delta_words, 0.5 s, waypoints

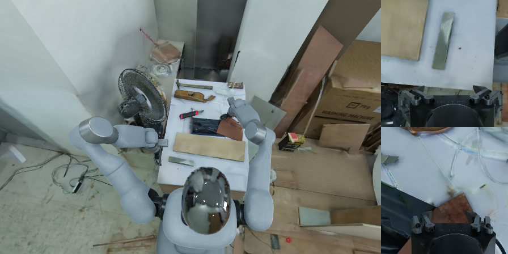R 290 1322 799, -9 96 27, 94 0 33, 72. L -157 1243 454, 14 99 0, 0 0 -100, 101. Camera 1343, 2 88 48, 100 -2 0

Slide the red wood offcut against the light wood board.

R left 33 up 35 near 30 cw 12 close 38 L right 0 open 1
